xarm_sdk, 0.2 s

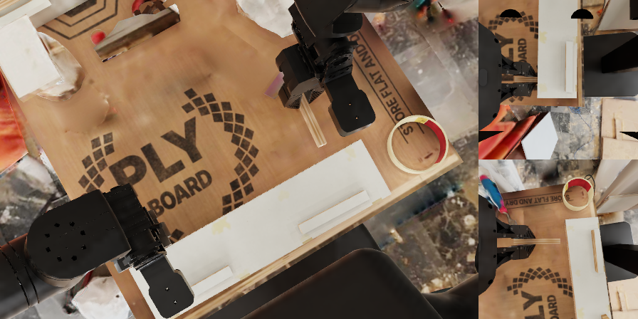R 350 -208 49, -4 0 -100, 13 99 0, 15. L 276 124 32, 6 0 -100, 3 100 0, 15. Camera 169 19 1006, 15 -9 -99, -51 -86 0
right.set_servo_cartesian([349.6, -208.2, 49.4, -179.8, -2.4, 172.8])
right.set_gripper_position(117)
left.set_servo_cartesian([276.0, 124.4, 31.7, 180.0, 3.2, 178.4])
left.set_gripper_position(118)

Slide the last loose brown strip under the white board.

right.set_servo_cartesian([346.8, -213.5, 36.3, -179.8, -0.7, 178.5])
right.set_gripper_position(0)
left.set_servo_cartesian([276.0, 124.4, 31.7, 180.1, 3.2, 178.4])
left.set_gripper_position(0)
